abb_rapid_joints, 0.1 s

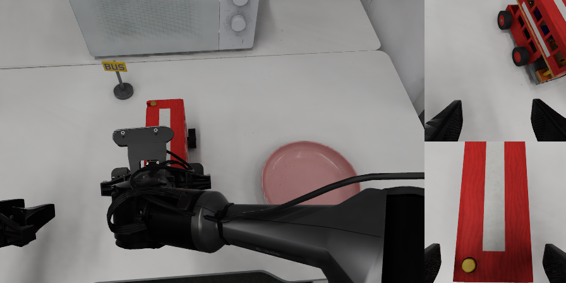R joints 67 106 -75 -43 57 90, 272 13 158, 58 -1 -81, 0 -100 0, 89. L joints 2 54 -21 -55 37 56, 222 217 172, 57 -44 -70, -32 -90 30, 59. Camera 0 -54 693, 53 -4 -85, -7 -100 0
T_ROB_R: MoveAbsJ [66.7,106.1,-75.3,-43.3,57.0,89.9], vmax, fine, tool0;
T_ROB_R: g_MoveTo 89.3;
T_ROB_L: MoveAbsJ [2.2,54.1,-20.6,-54.6,37.0,56.1], vmax, fine, tool0;
T_ROB_L: g_MoveTo 58.7;

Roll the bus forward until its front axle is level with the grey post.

T_ROB_R: MoveAbsJ [66.4,106.3,-74.2,-44.1,55.8,91.1], vmax, fine, tool0;
T_ROB_R: g_MoveTo 89.6;
T_ROB_L: MoveAbsJ [2.7,51.4,-19.8,-54.0,36.5,59.1], vmax, fine, tool0;
T_ROB_L: g_MoveTo 59.7;
